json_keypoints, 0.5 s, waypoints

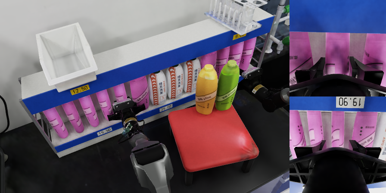R 522 -277 163, 100 4 -5, -4 100 -1, 55. L 626 234 152, 99 -10 -8, 10 99 -2, 45. Camera -99 369 905, 67 -22 -71, -41 -91 -10
{"right": {"points": [402.0, -281.6, 169.6, 523.2, -314.4, 163.7, 520.2, -239.6, 162.8]}, "left": {"points": [507.4, 246.9, 160.8, 629.7, 266.7, 151.2, 623.1, 202.3, 152.3]}}

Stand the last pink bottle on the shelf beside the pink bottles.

{"right": {"points": [402.0, -281.7, 169.5, 523.2, -314.2, 163.7, 520.2, -239.8, 162.8]}, "left": {"points": [509.5, 246.6, 152.1, 632.7, 272.7, 145.3, 624.7, 195.7, 146.4]}}
